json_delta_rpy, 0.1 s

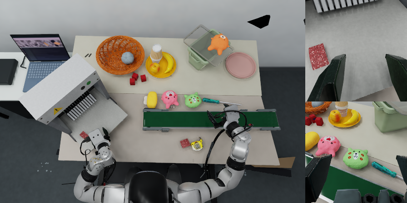R 351 -293 226, 84 34 -43, 38 -93 -1, 82. L 268 258 124, 75 42 -51, 48 -88 -1, 48. Camera 79 -5 1034, 36 0 -93, 0 -100 0

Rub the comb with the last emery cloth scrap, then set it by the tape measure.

{"left": {"position": {"x": -3.4, "y": 8.5, "z": 0.1}, "rotation": {"roll": 0.1, "pitch": 0.1, "yaw": 2.0}}}
